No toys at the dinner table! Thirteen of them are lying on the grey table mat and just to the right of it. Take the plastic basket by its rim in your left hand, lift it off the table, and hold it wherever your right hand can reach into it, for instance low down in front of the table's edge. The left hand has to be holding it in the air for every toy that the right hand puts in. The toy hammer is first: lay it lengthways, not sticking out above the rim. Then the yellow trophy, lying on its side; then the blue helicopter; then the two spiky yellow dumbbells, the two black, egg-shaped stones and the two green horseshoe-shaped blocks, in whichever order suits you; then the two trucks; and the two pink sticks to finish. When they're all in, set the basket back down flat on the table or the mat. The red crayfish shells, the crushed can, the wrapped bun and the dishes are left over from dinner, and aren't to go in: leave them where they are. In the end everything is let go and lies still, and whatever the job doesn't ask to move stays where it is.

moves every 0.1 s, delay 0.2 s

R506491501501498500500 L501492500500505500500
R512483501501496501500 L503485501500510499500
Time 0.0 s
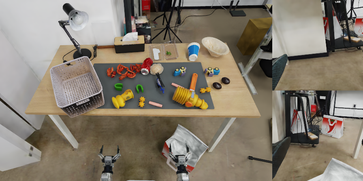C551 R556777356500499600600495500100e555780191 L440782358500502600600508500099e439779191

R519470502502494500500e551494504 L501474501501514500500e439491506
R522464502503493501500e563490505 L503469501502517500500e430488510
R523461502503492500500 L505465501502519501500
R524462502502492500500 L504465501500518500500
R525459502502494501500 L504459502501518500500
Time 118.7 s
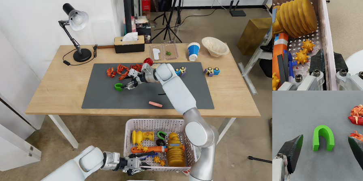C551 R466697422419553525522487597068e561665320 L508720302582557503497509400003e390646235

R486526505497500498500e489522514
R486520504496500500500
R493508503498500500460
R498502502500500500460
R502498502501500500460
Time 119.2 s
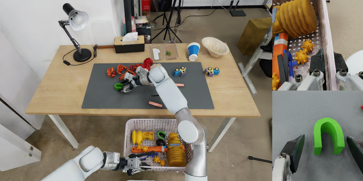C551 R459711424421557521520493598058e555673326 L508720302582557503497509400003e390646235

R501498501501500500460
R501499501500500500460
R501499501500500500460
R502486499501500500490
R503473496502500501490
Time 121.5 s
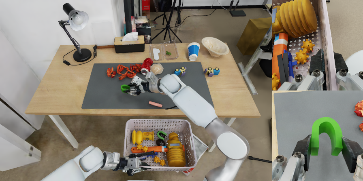C551 R473692404422552535535489593041e586658305 L508720302582557503497509400003e390646235

R512503464498506500490e519486466
R512503464498505500490e516485464
R515505466498506499490
R515506468498507500490
R513506466498506499490
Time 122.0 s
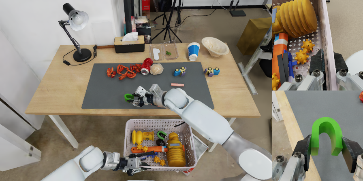C551 R480692387427553543546492589041e598653289 L508720302582557503497509400003e390646235

R513507465497506498490e509489463
R513506467498506499490e505486461
R515507468498507498490
R515510468497507497490
R513508468497506497490
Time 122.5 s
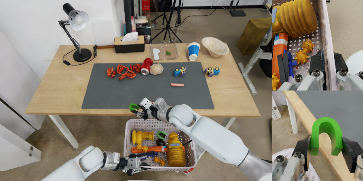C551 R487694370433556550557495582041e604649272 L508720302582557503497509400003e390646235

R514511469497506497490e499491463
R514514469497506496490e494488460
R515515471496507495490
R515520475495506494490
R516524478495506494490
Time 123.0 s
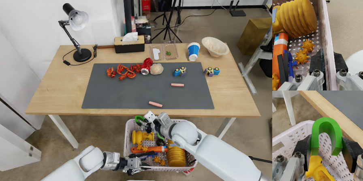C551 R495699354443562553566496575041e606646255 L508720302582557503497509400003e390646235

R516525479494506495490e486489471
R515527482494505495490e481487473
R517530487494505494490
R516531488493505495490
R515530491493504495490e481489489
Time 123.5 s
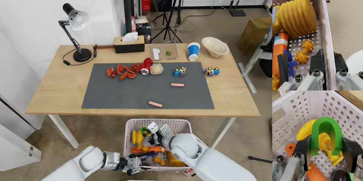C551 R503711344454572552573497569041e601643242 L508720302582557503497509400003e390646235

R514528494494503496490e477486489
R514524497495503496490
R511520497496503497490
R506513497497502498490e482491493
R505512498497501499490e477489491
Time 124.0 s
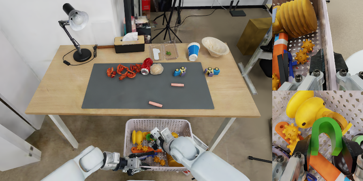C551 R509724340463581546576498564041e593638238 L508720302582557503497509400003e390646235

R506510500498502499490
R506510499498502499490
R504508499498501499490
R504508500e478492494
R505508500498501498490e473490491
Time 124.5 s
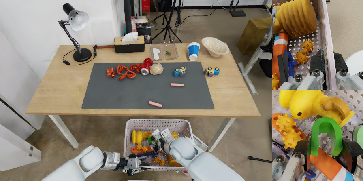C551 R511729339465583544578499563041e587636237 L508720302582557503497509400003e390646235

R507507500499502498490
R504505500
R502503500499501500514e490497497
R501501500499500500512e490497497
R501499502500500499510
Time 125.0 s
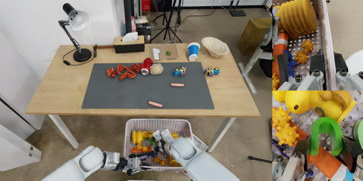C551 R513733338467585542578500562041e580633235 L508720302582557503497509400003e390646235

R501499502
hold
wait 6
R501484499503501502500
R502468499505502504500
R513457508508504503500
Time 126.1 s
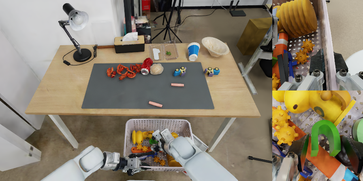C551 R513732338468585542579499562051e578632233 L508720302582557503497509400003e390646235

R524454518509506502500e498508468
R530455527507505502500e494503483
R534459533505504500500
R533461537504503500500
R530463538503502501500e497494516
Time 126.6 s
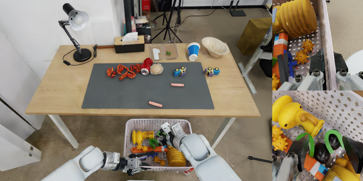C551 R521714343467579552582496557051e579636222 L508720302582557503497509400003e390646235

R529465539503502501500e489491519
R531467539503502500500
R525474535
R520480531e488492522
R518484528501501501500e480490519
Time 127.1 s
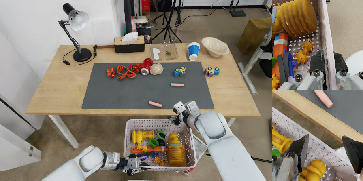C551 R537696362469576557584493554051e579633230 L508720302582557503497509400003e390646235

R521487531502502500500
R520489532502502500500
R517490531502502501500e492496525
R516492532e490496526
R518496534502502500500
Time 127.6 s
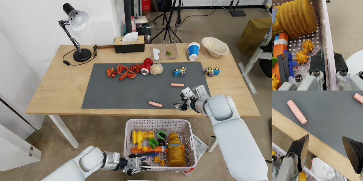C551 R546687379469574560585493553051e576631243 L508720302582557503497509400003e390646235

R518497534502502501500
R516498533502502501500
R516500534502502501500e498502530
R515501534502501501500e497503530
R515503534502502501500
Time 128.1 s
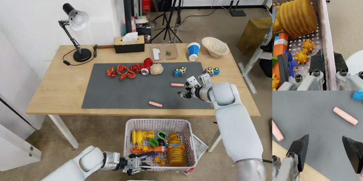C551 R554685395469571563586493550051e574631257 L508720302582557503497509400003e390646235

R514503535502502502500
R514504534502502502500
R513504534502502502505
R512503535502501502505
R513504535502501501500
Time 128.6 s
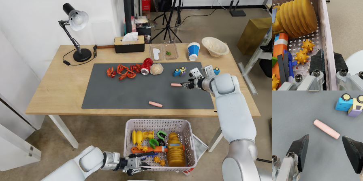C551 R560686411470569566588493548051e575633271 L508720302582557503497509400003e390646235

R514504535503502501500
R512503533503502502500
R512504530502502502500
R508502521
R506502517
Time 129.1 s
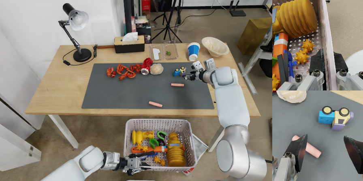C551 R566688429470565570589494545055e576640287 L508720302582557503497509400003e390646235

R506501516501501501500
R507503515
R506502512
R505501509501501500500
R504502508
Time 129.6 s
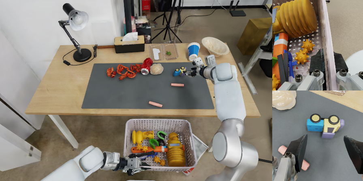C551 R569689437470564571590494543055e577645295 L508720302582557503497509400003e390646235

R503501508
R503502507
R502502507501500501500
R502502506
R502502503e495501504
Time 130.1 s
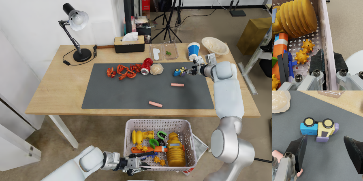C551 R571689441470563572590494543055e576647298 L508720302582557503497509400003e390646235

R502500501e495499502
R502501500
hold
hold
hold
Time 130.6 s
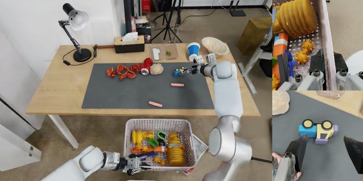C551 R571690442470562572590495543055e575648300 L508720302582557503497509400003e390646235

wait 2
R498514506498500500500
R495528511496499500500
R492532512495498500500
R493528512496498500500
R493527513496499500500
R493528512496499501500
R493524511496499501500
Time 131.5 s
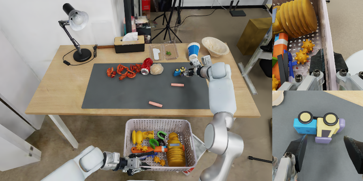C551 R569702447469567567590497545055e574654308 L508720302582557503497509400003e390646235

R496512506498500500460
R497502503500500500460
R498497501501500500460
R499498500500500500469
R498498500500499500469
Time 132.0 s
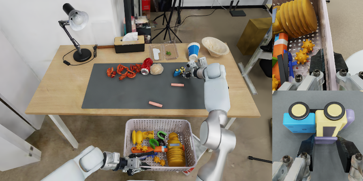C551 R567711451468570564589500545031e573661314 L508720302582557503497509400003e390646235

R498498500500499500469
R499486498501500500490
R498472495
R494458486505500500490
R491454479508500499490
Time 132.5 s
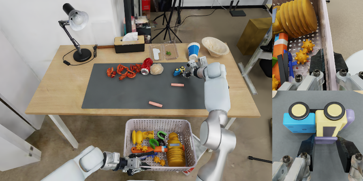C551 R567707450468570564589500545031e573659312 L508720302582557503497509400003e390646235

R491469479505499500490
R495486486502499500490
R499498494
R501498498
hold
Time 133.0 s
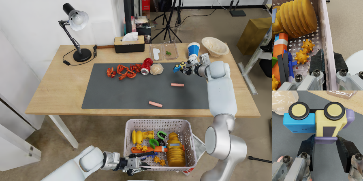C551 R564692443468564570589495545031e573648301 L508720302582557503497509400003e390646235

hold
R501499500
R501499500
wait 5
R496499485500498500490
R492500471499495500490
R492502469498494500490
R492505469498494500490
R491505466498494500490
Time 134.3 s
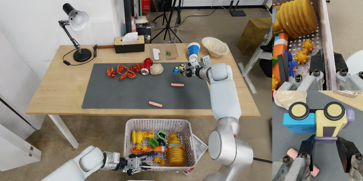C551 R562691436465564568587495549031e574644295 L508720302582557503497509400003e390646235

R490503465498493500490
R490504465498493499490
R490504465498494499490e512492474
R489503465498494500490e512494475
R488503465498493500490
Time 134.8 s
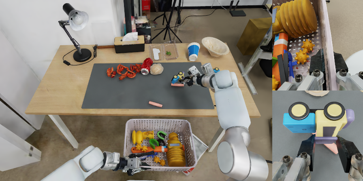C551 R558692419458567562580495559031e577638283 L508720302582557503497509400003e390646235

R488504464498492499490
R490504466498493499490
R490504466497494499490
R490504465497494499490
R490504466498494499490
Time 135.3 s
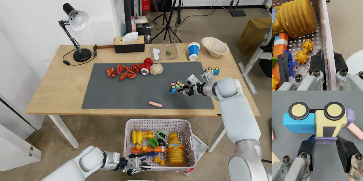C551 R552693401452569554572496569031e580635271 L508720302582557503497509400003e390646235

R490505465498493498490
R489506464498493498490
R490505466498493498490e507500479
R490506466497493498490e507500480
R488505465497493498490
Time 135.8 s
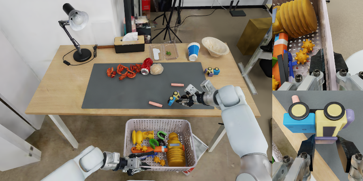C551 R548695384448572546564497577031e581633259 L508720302582557503497509400003e390646235

R488505466498493498490
R489505466498493498490
R490506465497494497490
R490506466498494497490
R489508466498493496490e503502480
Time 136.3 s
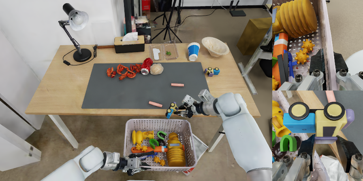C551 R543697367446576536553498585031e583633249 L508720302582557503497509400003e390646235

R489510465497493496490
R488509467498493497490
R489511468498493496490
R488514467497493495490
R489515468498493495490
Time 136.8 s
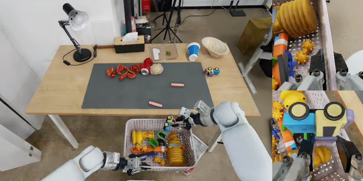C551 R538700350447580527543497590031e584634239 L508720302582557503497509400003e390646235

R489519470498493496490e507505487
R489523471497494496490e509505490
R488523473498494496490
R489525476498494496490
R491529480498494496490
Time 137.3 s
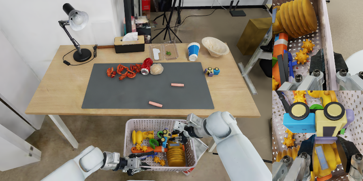C551 R532709335450585519532498595031e585635233 L508720302582557503497509400003e390646235

R492528483498495496490
R494519487498497497490
R496517491498498497490e505501503
R497517494499498497490e506502505
R496516493499498498490
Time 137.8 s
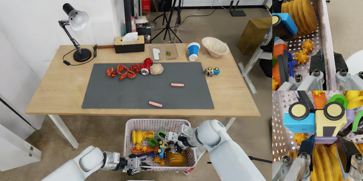C551 R529719327454588513525499597031e584635231 L508720302582557503497509400003e390646235

R497513494499498499490
R498511495
R498510496499499499490
R498509496499499498490
R498509497
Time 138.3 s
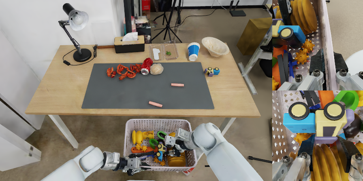C551 R527726325456589511522499598031e586636233 L508720302582557503497509400003e390646235

R499509497499498499490
R499508497
R499504498499499499514
R499502498500500499512
R500502499500500499510
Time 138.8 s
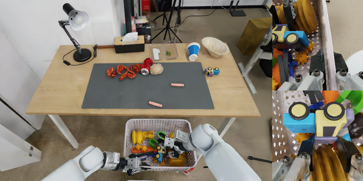C551 R527729324457590510520499598031e586635234 L508720302582557503497509400003e390646235

R500502499
hold
hold
hold
hold
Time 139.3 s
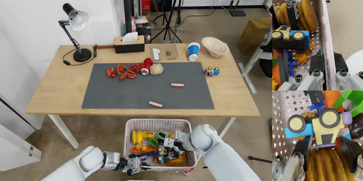C551 R526729324457590509520499598041e585635234 L508720302582557503497509400003e390646235

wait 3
R510488498501501504500
R520475497502501509500
R530462508505504512500
R536458517506506513500
R537458526506509512500e530524487
R536460532506512510500e525519493
R534461535506515508500
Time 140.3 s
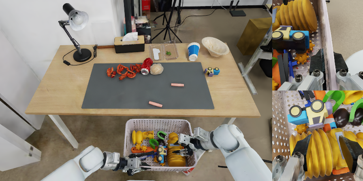C551 R539715326444581517526498596041e596643226 L508720302582557503497509400004e390646235

R533462537505517506500
R532463539505518504500
R532464540505518503500
R531466539504518503500
R531468539504519503500
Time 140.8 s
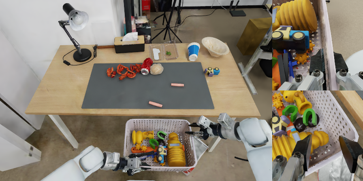C551 R554698343443573538550495586041e600646224 L508720302582557503497509400003e390646235

R526474533503516502500e478484508
R521479527503513501500e475482509
R521483528503512500500
R521485528502512501500
R520486527502512502500e480487514
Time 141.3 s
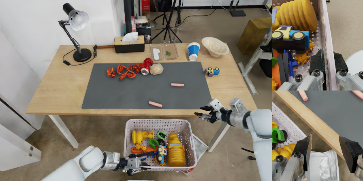C551 R569683362456567559575492566041e591639228 L508720302582557503497509400004e390646235

R519487528502512501500e476485516
R522491530502512500500
R520492529502512501500
R519494530502512501500e483491521
R518496531502511501500e481490524
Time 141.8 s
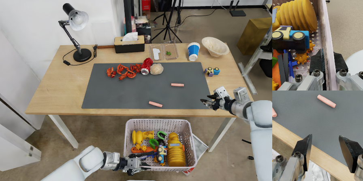C551 R579677377469564570588492547041e583634236 L508720302582557503497509400004e390646235

R521499530502511501500
R520501530502511501505
R518503531501510501505
R516504531501509501500
R517505531502509501500
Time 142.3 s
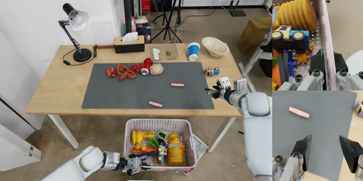C551 R587676391481561577595492529043e578631246 L508720302582557503497509400004e390646235

R516507531502509501500
R515508531501509502500
R514508531502509502500
R515509531502509501500
R514510530501509501500e515510523
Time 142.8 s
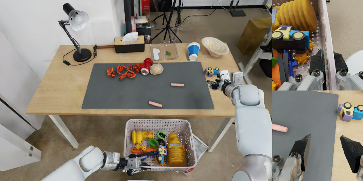C551 R596680408494559580599495511046e576632261 L508720302582557503497509400004e390646235

R514509531502509501506e520512523
R513508532503508502506
R513509531502508502500
R508504518501505501500e515511514
R506502516501504500500e520512510
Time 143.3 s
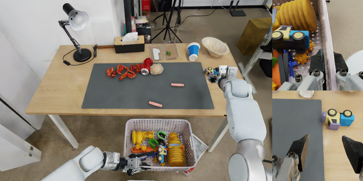C551 R604686424507557582600497494051e580636273 L508720302582557503497509400004e390646235

R508502519502504502500
R507506518502504501500
R507502512502504501500
R504501510e516511507
R504500510501502500500e520513506
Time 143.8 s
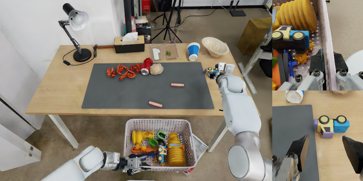C551 R608689432514556582599498485051e585641281 L508720302582557503497509400004e390646235

R505502509501503502500
R502501508
R504500506501502500500
R503500506e513510505
R502500507501502500500e516512505
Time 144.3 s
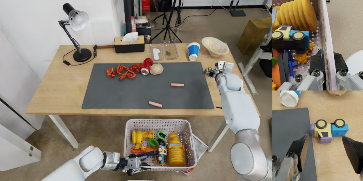C551 R610691437517555582598498481051e589645285 L508720302582557503497509400004e390646235

R503501505
R500500503
R502498501
R502499500
R502499500
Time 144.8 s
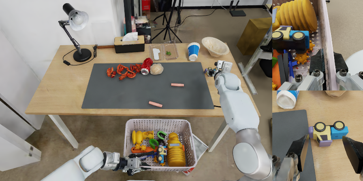C551 R611691439518555582598498479051e593648287 L508720302582557503497509400004e390646235

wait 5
R502513506498499501500
R503527512496498502500
R505531512495499501500
R505528512496499501500e508518518
R503527514496498501500e508520520
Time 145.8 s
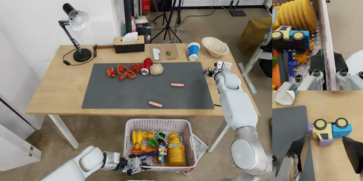C551 R612698442516558580598499481051e593651291 L508720302582557503497509400004e390646235

R503528514496499502500
R502523513497500501500
R500511508498500500460
R498504503499500500460
R498498501500500500460
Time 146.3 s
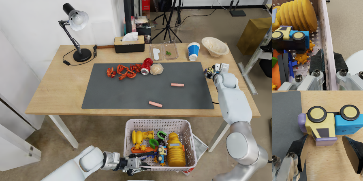C551 R614710448514563577598500482046e594658300 L508720302582557503497509400004e390646235

R498500500500500500472
R498500500500500500472
R498499500500499500472
R496485499501499500490
R496471496502500500490
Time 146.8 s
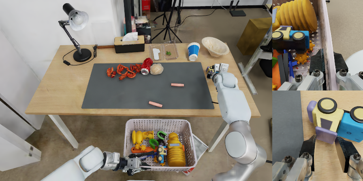C551 R614711448514563576598499482028e594659301 L508720302582557503497509400004e390646235

R490457489505500499490
R484455482507500498490
R485471485505500499490e510489475
R491487490503499499490e510497486
R496498496
